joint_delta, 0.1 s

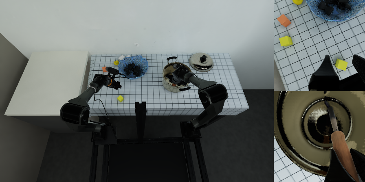R joints 21 95 -53 -22 44 68, 317 -228 123, 28 -16 -95, -50 -86 -1, 30. L joints -16 79 -45 -4 34 12, 300 199 154, 40 -19 -90, -44 -90 0, 50. Camera -197 43 1008, 46 1 -89, -3 -100 -2

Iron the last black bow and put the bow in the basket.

R500500500500499500470 L500500500500500500501
